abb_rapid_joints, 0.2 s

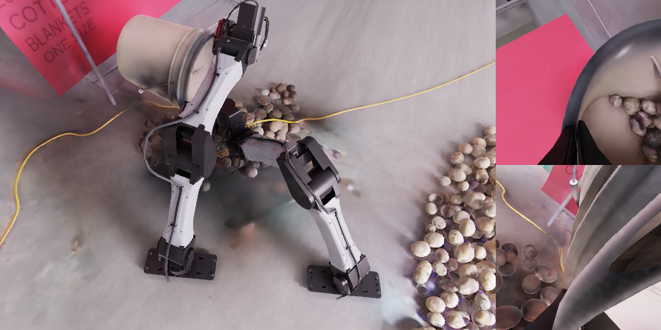R joints 45 134 94 30 -14 -41, 436 272 173, 50 85 -16, 72 -32 61, 6. L joints -17 126 134 -40 -48 93, 579 189 342, 76 55 -35, -52 19 -83, 5. Camera -124 42 848, 49 3 -87, 10 -100 2
T_ROB_R: MoveAbsJ [45.5,133.6,94.0,30.5,-13.5,-40.6], vmax, fine, tool0;
T_ROB_R: g_MoveTo 6.1;
T_ROB_L: MoveAbsJ [-16.6,125.6,134.0,-40.1,-47.8,93.1], vmax, fine, tool0;
T_ROB_L: g_MoveTo 4.8;

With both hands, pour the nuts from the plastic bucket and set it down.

T_ROB_R: MoveAbsJ [44.8,134.2,90.6,37.0,-16.2,-37.1], vmax, fine, tool0;
T_ROB_R: g_MoveTo 0.0;
T_ROB_L: MoveAbsJ [-18.8,129.7,134.6,-39.2,-52.3,95.0], vmax, fine, tool0;
T_ROB_L: g_MoveTo 0.0;
